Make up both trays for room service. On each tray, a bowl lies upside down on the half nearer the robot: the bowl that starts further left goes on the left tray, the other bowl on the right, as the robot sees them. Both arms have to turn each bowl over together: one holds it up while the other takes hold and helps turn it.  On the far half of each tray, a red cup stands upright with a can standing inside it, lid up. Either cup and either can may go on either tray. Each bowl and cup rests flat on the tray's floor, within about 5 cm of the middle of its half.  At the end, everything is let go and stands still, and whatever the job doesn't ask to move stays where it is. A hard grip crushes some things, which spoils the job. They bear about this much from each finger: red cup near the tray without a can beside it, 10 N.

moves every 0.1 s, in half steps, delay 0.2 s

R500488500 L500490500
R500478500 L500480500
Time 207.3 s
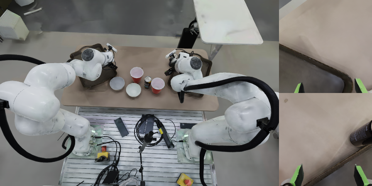C564 R561739421482586548580484558086e608629298 L449737430519586547584511447086e400628307

R498450494497502500500 L506458495497498500500
R497434487494506502500 L512444489493496498500
R491438469485514504500 L527448479485490497500
R486458453478522507500 L539464472479484496500
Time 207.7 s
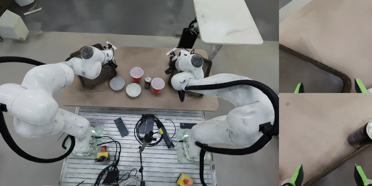C564 R561735421482586548580484558086e609629295 L449733430519586547584510447086e399628304

R482482446476524508460 L553486470476482495460
R482494446476524508460 L551496468475480494460
R483504445473526508460 L550506467472480493460
R482504446473526508460 L553506467474480492460
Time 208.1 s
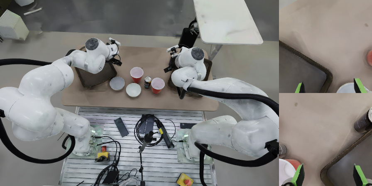C564 R558725411484592536589498545079e611631284 L458725423517592535591499458079e400629300

R482504446474526509463 L554506469475480494462
R483506445476526508473 L551506468475482494471
R482504446476522508482 L550504470475482494480
R483502455480520507491 L543502474478484494489
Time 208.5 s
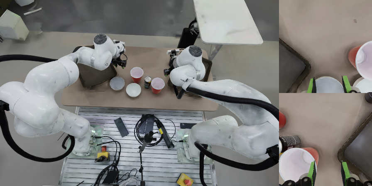C564 R555726401484596522595510528046e611631281 L468727417518596521595488472047e402628304

R487502467485516507500 L533504480485490497500
R491502472488512504500 L528502484488492497500
R489502473488510504500 L522502486490492497500
R490500477491510504500 L520500490490494497500
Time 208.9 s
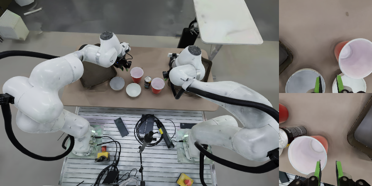C564 R552727391481598511598518511027e611632279 L477728411520598508597482485027e405628309

R492500483492508503500 L516500491493494498500
R495500484494506502500 L512500493493494498500
R495500486496504501500 L511500494
R495500486496506501500 L511500494496498498500
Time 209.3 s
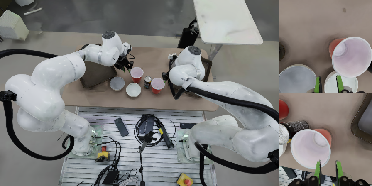C564 R550728387479598504598521502027e611632278 L481728408521598502597479492027e406628311

R495502486494508502500 L512502493494496499500
R495500486494506502500 L511502492494496499500
R497500492 L508500497
R499498496
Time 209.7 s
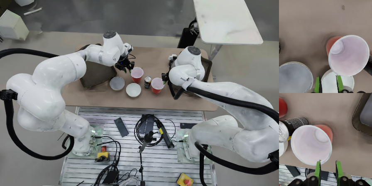C564 R549728384478598501598522497027e612632278 L483729407522598500597478495027e406628311

hold
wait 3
R501510504 L502508506
R500520510 L506518511
R500540520 L511536522
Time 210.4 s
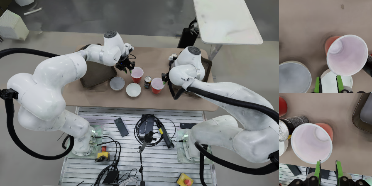C564 R549728383478598501597522496027e611632278 L484729407522597499597478496027e407628313

R499550526 L515548529
R499550521 L513548523
R495540514 L511540514
R490534507 L508532507
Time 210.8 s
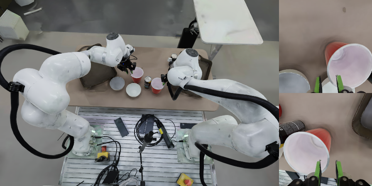C564 R549737387478598500598522496027e610631284 L486736410522597499597477496027e410629318

R489534506 L508536507
R492524506501498502478 L506528505500500500478
R496510505501498502478 L505514504500500500479
R500500503501500502481 L501500502502500499481
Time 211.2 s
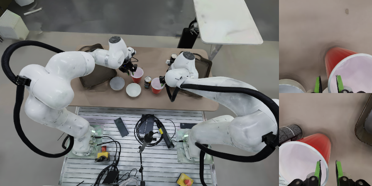C564 R547744388478598500598522496026e608629289 L487744412522597499597478496026e412630323

R501500502500500500491 L500500500502500499490
R496498501 L502500499
R493498500 L504498499
R488482501 L513484500
